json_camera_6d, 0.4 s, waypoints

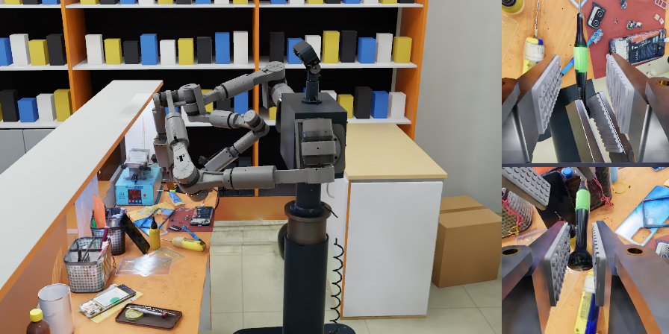R -216 69 1904, -78 60 17, 16 -8 98, 15. L -264 50 1891, 6 77 64, 15 -64 75, 32. Base. Camera 929, 0 -94 -34
{"right": {"position": [-0.216, 0.069, 1.904], "rotation": [-0.600, -0.799, 0.035, 0.159, -0.077, 0.984], "gripper": 0.015}, "left": {"position": [-0.264, 0.050, 1.891], "rotation": [-0.987, -0.056, 0.153, 0.153, -0.639, 0.754], "gripper": 0.032}, "base": [0.000, 0.000, 0.000]}

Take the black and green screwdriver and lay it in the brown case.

{"right": {"position": [-0.216, 0.069, 1.904], "rotation": [-0.600, -0.799, 0.035, 0.159, -0.077, 0.984], "gripper": 0.009}, "left": {"position": [-0.262, 0.061, 1.901], "rotation": [-0.986, -0.052, 0.161, 0.156, -0.644, 0.749], "gripper": 0.034}, "base": [0.000, 0.000, 0.000]}
